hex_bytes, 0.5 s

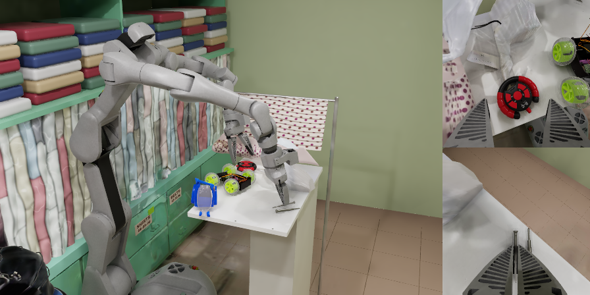R 252 812 1605, 29 95 11, 34 1 -94, 5. L 103 777 1996, 28 93 -24, -68 2 -73, 119. Camera 839, 0 34 94, 100 0 0

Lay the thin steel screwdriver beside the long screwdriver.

7FC7FA81480C80380FD5F7CF7F685D7C973E84A024
